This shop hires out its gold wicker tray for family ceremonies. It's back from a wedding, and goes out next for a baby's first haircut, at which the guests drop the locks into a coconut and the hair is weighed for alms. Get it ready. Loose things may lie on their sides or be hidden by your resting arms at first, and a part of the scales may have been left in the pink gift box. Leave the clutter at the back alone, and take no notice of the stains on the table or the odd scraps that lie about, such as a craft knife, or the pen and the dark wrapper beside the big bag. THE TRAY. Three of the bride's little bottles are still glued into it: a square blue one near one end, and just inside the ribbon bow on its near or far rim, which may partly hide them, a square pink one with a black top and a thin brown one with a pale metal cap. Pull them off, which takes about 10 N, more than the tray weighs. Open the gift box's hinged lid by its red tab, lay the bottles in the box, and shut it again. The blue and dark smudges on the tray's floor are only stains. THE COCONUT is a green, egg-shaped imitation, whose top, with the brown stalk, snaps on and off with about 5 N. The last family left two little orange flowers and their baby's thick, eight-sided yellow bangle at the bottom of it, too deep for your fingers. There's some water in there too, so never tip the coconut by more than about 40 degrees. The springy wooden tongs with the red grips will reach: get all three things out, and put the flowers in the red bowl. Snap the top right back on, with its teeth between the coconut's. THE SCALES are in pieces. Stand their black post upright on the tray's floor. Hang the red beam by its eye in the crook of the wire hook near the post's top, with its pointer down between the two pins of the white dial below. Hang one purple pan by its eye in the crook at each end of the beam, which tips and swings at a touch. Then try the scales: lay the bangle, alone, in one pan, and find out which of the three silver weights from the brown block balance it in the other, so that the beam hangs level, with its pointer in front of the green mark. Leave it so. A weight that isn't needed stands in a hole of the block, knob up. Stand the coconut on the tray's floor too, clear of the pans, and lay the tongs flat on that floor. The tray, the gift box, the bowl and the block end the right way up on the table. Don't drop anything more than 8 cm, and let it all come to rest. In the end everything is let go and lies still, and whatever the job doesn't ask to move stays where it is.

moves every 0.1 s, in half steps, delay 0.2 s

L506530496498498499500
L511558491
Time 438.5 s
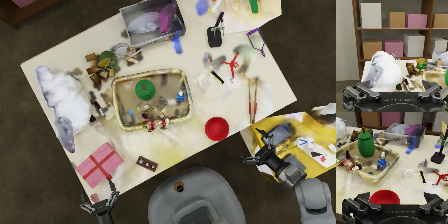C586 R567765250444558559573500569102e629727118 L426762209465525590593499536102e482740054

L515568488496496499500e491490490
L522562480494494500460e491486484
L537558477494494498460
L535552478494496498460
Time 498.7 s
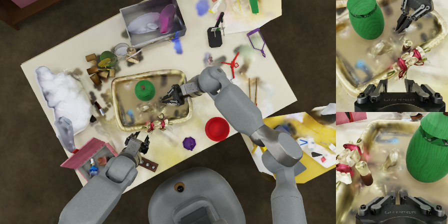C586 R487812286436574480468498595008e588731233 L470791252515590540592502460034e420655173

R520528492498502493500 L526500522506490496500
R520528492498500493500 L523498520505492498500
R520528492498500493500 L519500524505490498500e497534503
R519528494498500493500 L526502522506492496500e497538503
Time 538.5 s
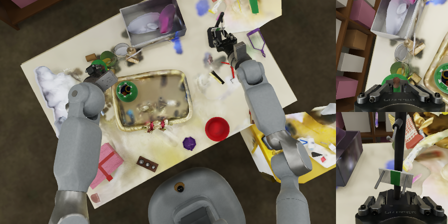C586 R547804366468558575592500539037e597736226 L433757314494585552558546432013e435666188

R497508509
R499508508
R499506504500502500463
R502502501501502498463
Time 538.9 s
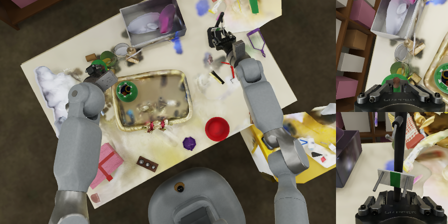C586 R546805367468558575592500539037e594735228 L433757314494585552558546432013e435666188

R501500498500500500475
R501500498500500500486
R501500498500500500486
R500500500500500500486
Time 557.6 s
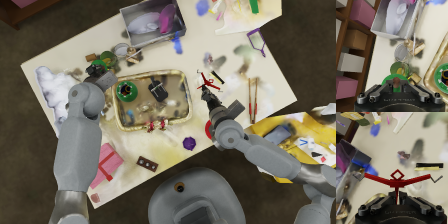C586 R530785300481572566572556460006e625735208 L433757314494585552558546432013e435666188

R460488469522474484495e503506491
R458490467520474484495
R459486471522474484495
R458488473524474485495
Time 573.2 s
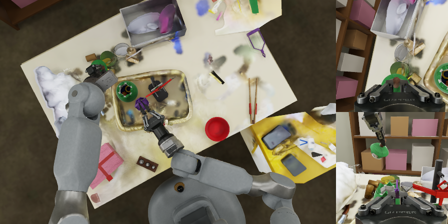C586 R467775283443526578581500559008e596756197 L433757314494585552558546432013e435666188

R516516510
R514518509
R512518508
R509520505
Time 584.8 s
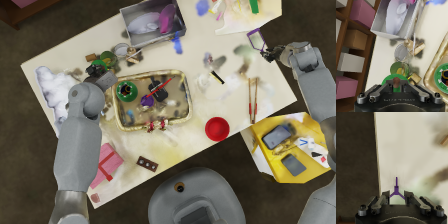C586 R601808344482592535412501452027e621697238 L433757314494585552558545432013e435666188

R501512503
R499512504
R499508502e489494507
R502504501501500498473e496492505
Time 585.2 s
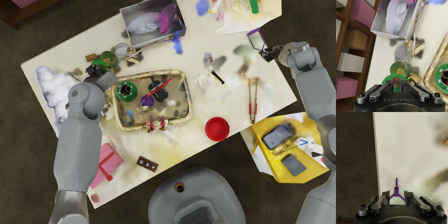C586 R600811345482592535412501452027e619699239 L433757314494585552558545432013e435666188

R506500502501500496473
R500500500500500500483
R500498500499500502492
R500498500500500500492
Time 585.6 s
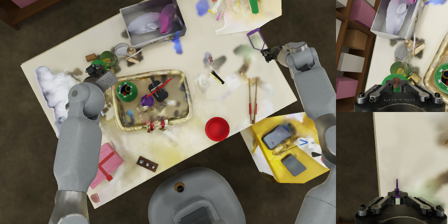C586 R600811345482592535412501452008e617698239 L433757314494585552558545432013e435666188

R500500500500500500492
hold
hold
hold
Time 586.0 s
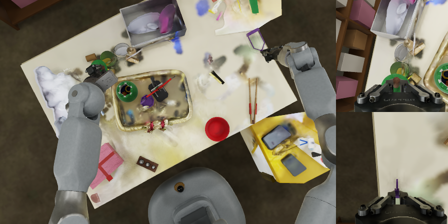C586 R600811345482592534412501452008e618698239 L433757314494585552558545432013e435666188

hold
R479480495498508506492
R457462490496514511492
R436458482495518520492
R431466474492524523492
R454482480495514515492
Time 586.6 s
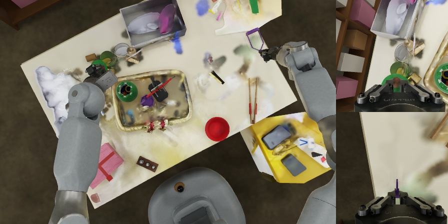C586 R594806343479592534408493461008e621696238 L433757314494585552558545432013e435666188

R457482477494514517492
R458476467490524522492
R454470461489524526492e531480483
R452472460488522528492e529478482
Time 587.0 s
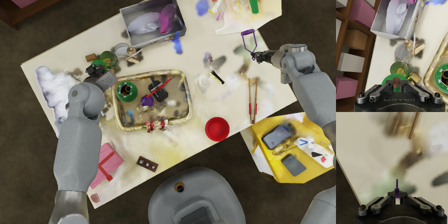C586 R585802338471590533405478477008e627694234 L433757314494585552558545432013e435666188

R465474461488522523492
R467474461487524525492
R465474461487522525492
R467476461487522525492
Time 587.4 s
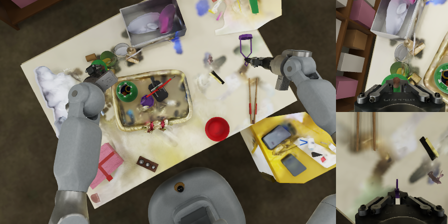C586 R576796330459586531409458497008e633691230 L433757314494585552558545432013e435666188

R466474463487524525492
R471476462487522525492
R470476464487522527492
R472478465487522527492
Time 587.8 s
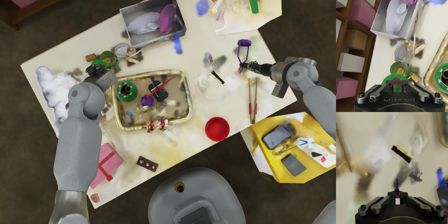C586 R570792324450581531419444515008e638690226 L433757314494585552558545432013e435666188

R471480467487522525492
R471480467487522525492
R469480468487522527492
R468480470487522527492
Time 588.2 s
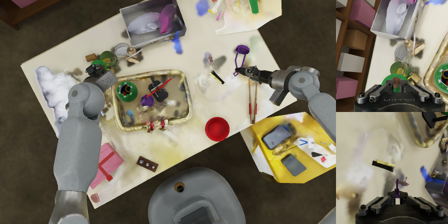C586 R564787317439572534438430536008e643688221 L433757314494585552558545432013e435666188

R467482472485520525492
R467480474485520526492
R465480478487522527492
R468484476485522525492
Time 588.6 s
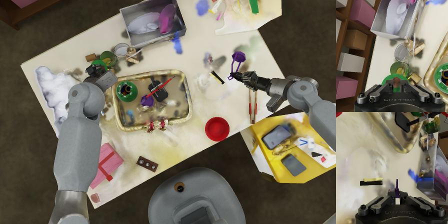C586 R557782312432562538460425553008e645687217 L433757314494585552558545432013e435666188

R464486475485520526492
R463486479485520526492
R465490480483522524492
R462488481485522526492
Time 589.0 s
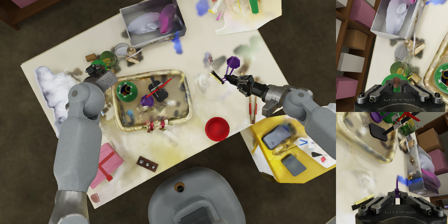C586 R550779309427553544485426565008e647686216 L433757314494585552558545432013e435666188

R460488482485520526492
R459492484483520526492
R454488486485520526492
R452490486485520526492
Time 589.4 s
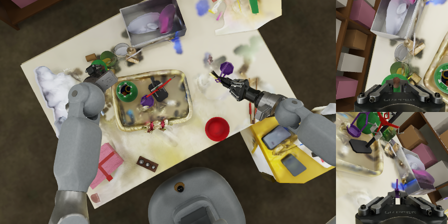C586 R543776307426543551512433574008e646688216 L433757314494585552558545432013e435666188

R449492489483520526492
R448490491483520526492
R447486495485520526492e487534506
R446488496485520526492e485538506
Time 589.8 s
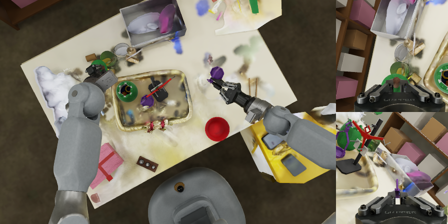C586 R534774306427536559536447577008e644692218 L433757314494585552558545432013e435666188

R445490500483522526492
R445490500483522526492
R440486503484520528492
R440490503485520526492
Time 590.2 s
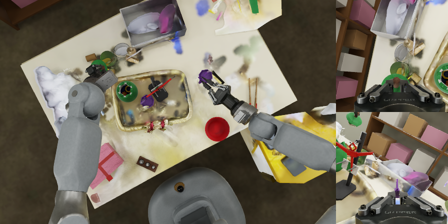C586 R524772307432530567557465574008e640699220 L433757314494585552558545432013e435666188

R443490506485520525492
R449492506487516521492
R460492505488512517492
R470492507492510512492
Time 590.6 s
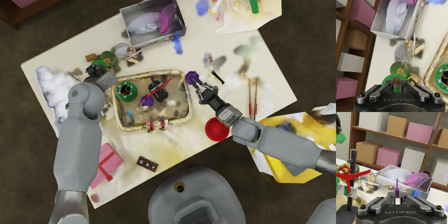C586 R513771308437526573572484567008e634706223 L433757314494585552558545432013e435666188

R477494507495508509492
R479496506495508509492e485526499
R484496505496506507492e488522498
R486498504496504507492
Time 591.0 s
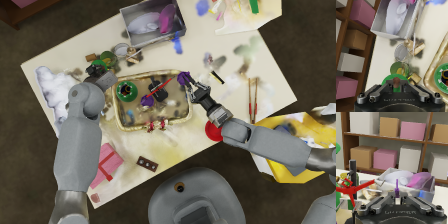C586 R508770309441526576577493563009e630711225 L433757314494585552558545432013e435666188

R490498505496504505492
R490496505498506506492
R488496504498506506492
R489498502496502505492
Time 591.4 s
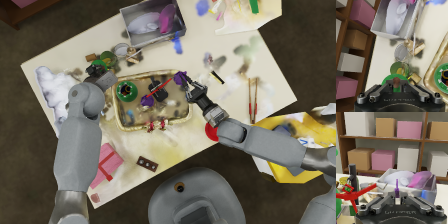C586 R506770310442526577579497561009e628714225 L433757314494585552558545432013e435666188

R495496502
R501496503
R501496503
R501496503
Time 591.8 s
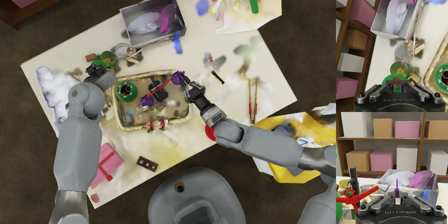C586 R505770310442526578580500560009e626716226 L433757314494585552558545432013e435666188

R499496502
R499496502
R501496503
R501496503
R499496502
R499496502
R501496503
R501496503
R499496502
R499496502
R501496503
R501496503
R499496502
R499496502
R501496503
R499496502
R499496502
R501496503
R501496503
R499496502
R499496502
R493498496500504500492
R485498489499508497492
R475500481
R477500481
R489508490
R490514492
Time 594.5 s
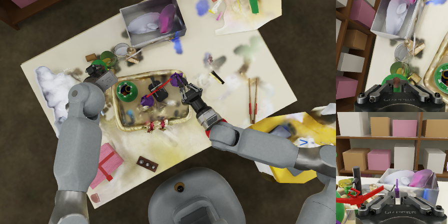C586 R502770308446527580583499556009e624717226 L433757314494585552558545432013e435666188

R492516493
R494518494
R495518496
R497520497
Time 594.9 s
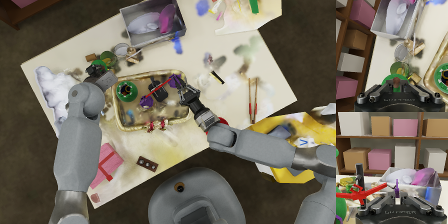C586 R501773307446527580583499557009e623719226 L433757314494585552558545432013e435666188

R499518497
R499516497
R499514497
R499512497
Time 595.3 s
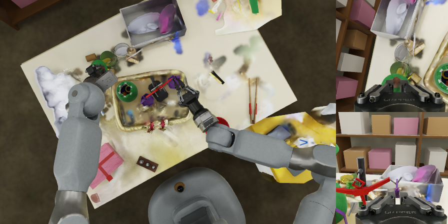C586 R500776307446527580582499557009e621721226 L433757314494585552558545432013e435666188

R497514497
R496512499
R499508497500498500514
R501504498500498500512e503508492
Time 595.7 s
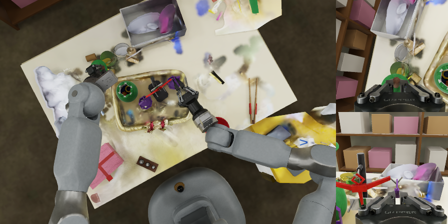C586 R500779307446527580582499557009e621722226 L433757314494585552558545432013e435666188

R500502500500500500510e503508492
hold
hold
hold
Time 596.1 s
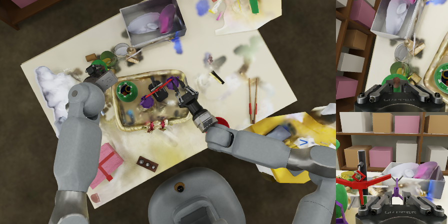C586 R499779306445527579582499557019e621723225 L433757314494585552558545432013e435666188

hold
hold
hold
hold
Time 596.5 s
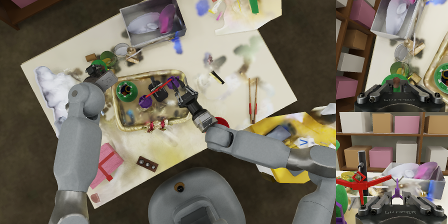C586 R499779307445527579582499557019e621723225 L433757314494585552558545432013e435666188

hold
hold
hold
hold
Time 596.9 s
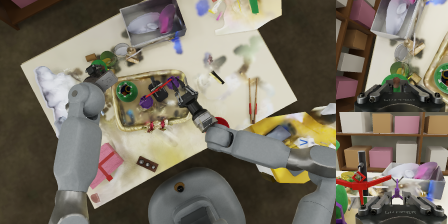C586 R499779307445527579582499557019e622722224 L433757314494585552558545432013e435666188

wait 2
R515494480
R529486459
R544492452496502501500
R552502452494506500500
R563516464492510497500
R562524473492512497500e533492471
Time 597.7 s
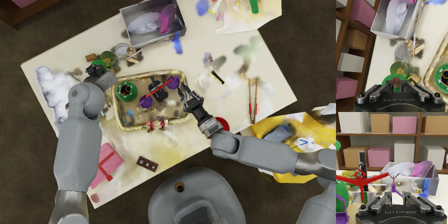C586 R508777300448528581584500554019e628719221 L433757314494585552558545432013e435666188

R564524480492514497500e531494472
R564522480490514499527
R565518482490514499527
R565518484492512499518
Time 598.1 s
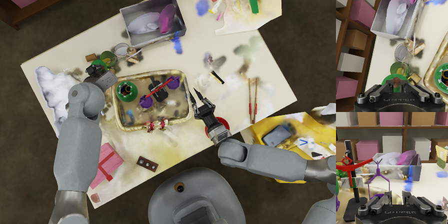C586 R522783295457534584589501546027e634717217 L433757314494585552558545432013e435666188

R563518481492512499505
R568520481492514497500
R563518481492512497500
R563520481492512497500
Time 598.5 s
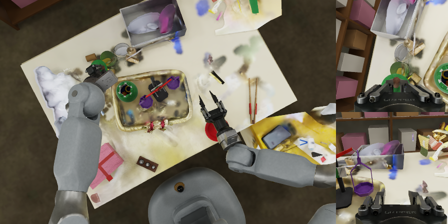C586 R536786292466539585593502536045e639712214 L433757314494585552558545432013e435666188

R567518483492514497500e524484479
R563520481492512499500e522484478
R565520482492512499500
R570522482492514497500
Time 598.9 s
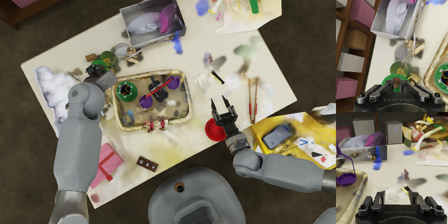C586 R547790289473544586596502529045e643709211 L433757314494585552558545432013e435666188

R565520482492512497500
R563522481492512497500
R567522483492512497500
R564524480492512497500
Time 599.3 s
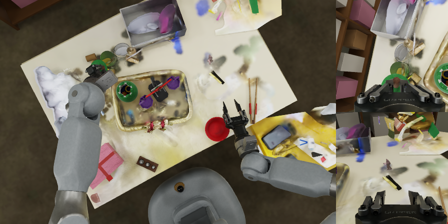C586 R563794285483549586598502518045e647703209 L433757314494585552558545432013e435666188

R565526482492512497500
R564528480492512497500
R561526483492510497500
R540518488494506498500
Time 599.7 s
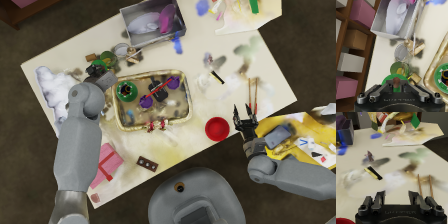C586 R576799282492553584600502509045e649699207 L433757314494585552558545432013e435666188

R532514492497506497500e506498489
R530516491496506499500e506500489
R530516493496506499500
R527512496
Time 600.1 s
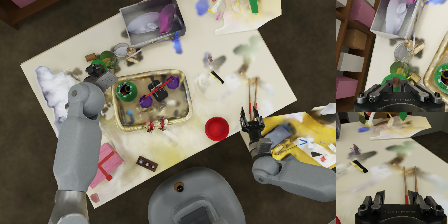C586 R583803280496556582600501504045e650697206 L433757314494585552558545432013e435666188

R522508497498504499500
R518508496
R514506496498504499500
R514506496
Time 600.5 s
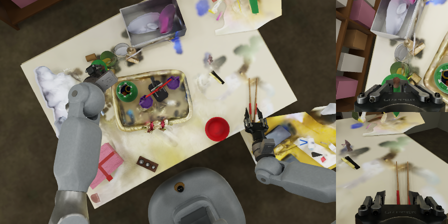C586 R587805279499557582600500502045e651697205 L433757314494585552558545432013e435666188

R512506496
R514506496
R512508496498502499500
R508504496
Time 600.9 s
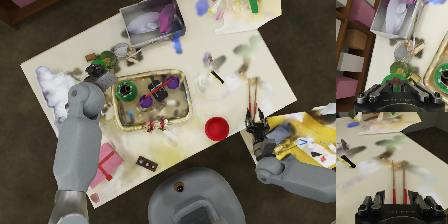C586 R589806279500558582600500500045e651696205 L433757314494585552558545432013e435666188

R503502497
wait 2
R502514511
R503522522
R504520527
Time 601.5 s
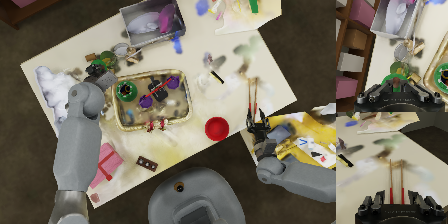C586 R590806279500558581600500500045e651697205 L433757314494585552558545432013e435666188

R503512522
R502510520
R501510517
R499508516
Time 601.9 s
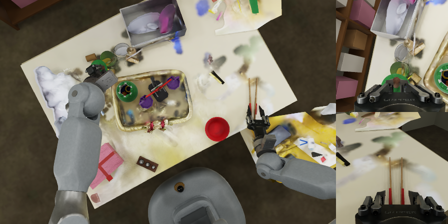C586 R591810283501559581600499500045e650700205 L433757314494585552558545432013e435666188

R498506512
R498504512
R500506513
R499506515
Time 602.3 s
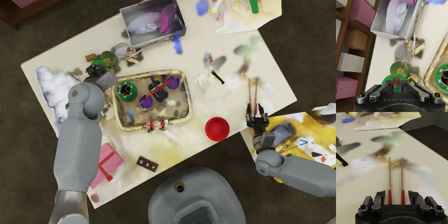C586 R591812285501559581600499500045e649702206 L433757314494585552558545432013e435666188

R499502510
R498500506499502502460e501508492
R499500502499502502460e503506492
R500500500500500500466
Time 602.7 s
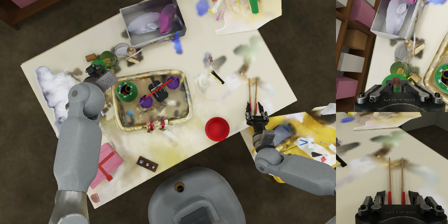C586 R591813287501559581600500499034e649703205 L433757314494585552558545432013e435666188

R500500500500500500482
R500500500500500500482
R500500500500500500482
hold
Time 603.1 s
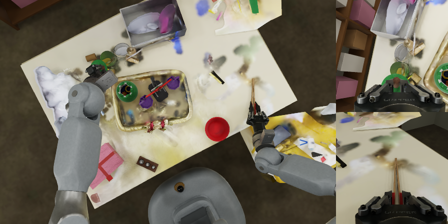C586 R591813287501559581600500499019e650702205 L433757314494585552558545432013e432666185

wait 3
R485474499499492496490 L481506481505502491490
R473446497499484489490 L462512464510504484490
R458434500501476485490 L448516453511500480490
R448440497501470484490 L470514458509498480490
R465462498501480490490 L493512472505498487490
R465464497500482487490 L503504491
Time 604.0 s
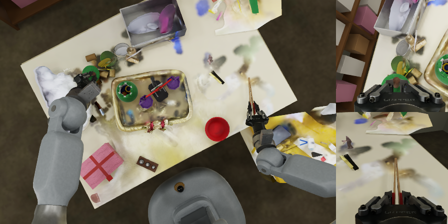C586 R584802287494559580598489515019e651696206 L423759306504581558564543436013e422666178

R454454497502474482490 L512498502
R463460502503482491490 L506498502
R465462503501482490490 L504498501
R453454501502472482490 L504498501
